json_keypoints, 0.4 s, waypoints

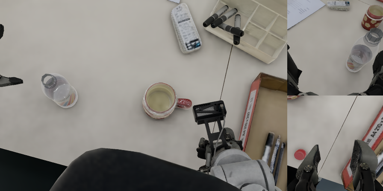R 295 -144 124, 38 13 -91, 46 -88 7, 51. L 340 358 235, 60 -74 -32, -77 -63 2, 120. Camera 183 5 1018, 19 6 -98, 28 -96 0
{"right": {"points": [249.3, -160.0, 234.1, 279.1, -112.8, 122.1, 311.8, -175.5, 126.8]}, "left": {"points": [268.9, 447.1, 273.4, 286.1, 314.1, 236.7, 394.7, 402.8, 234.2]}}

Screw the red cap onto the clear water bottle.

{"right": {"points": [192.4, -83.9, 198.0, 176.7, -54.7, 77.5, 223.5, -106.4, 79.1]}, "left": {"points": [251.6, 447.0, 146.2, 231.2, 311.6, 122.5, 360.9, 365.0, 121.0]}}
